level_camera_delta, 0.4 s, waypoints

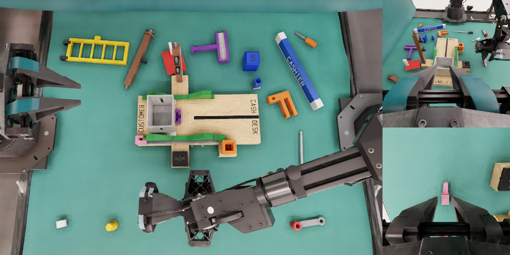R 13 643 -48, -4 100 -3, 1 3 100, 22. L -206 425 154, 93 36 8, 8 0 -100, 22. Camera 673, 0 98 22, 100 0 0

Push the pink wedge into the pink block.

R507515502501500497499 L500500500500500500499
